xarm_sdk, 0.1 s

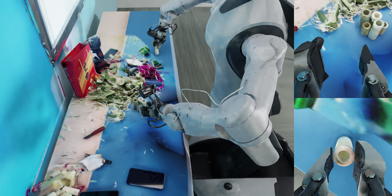R 311 -587 66, 31 27 -91, 65 -76 0, 26. L 398 116 165, 58 -69 -43, -77 -64 0, 41. Camera 388 916 942, 0 -74 -67, -100 1 -1
right.set_servo_cartesian([310.9, -587.1, 65.5, -179.7, -23.9, 40.3])
right.set_gripper_position(181)
left.set_servo_cartesian([398.1, 115.9, 165.4, -179.6, -64.5, -50.5])
left.set_gripper_position(292)

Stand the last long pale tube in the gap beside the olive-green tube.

right.set_servo_cartesian([319.3, -565.7, 91.1, -180.0, -24.9, 41.9])
right.set_gripper_position(105)
left.set_servo_cartesian([398.4, 116.2, 165.6, -179.4, -64.5, -50.7])
left.set_gripper_position(302)
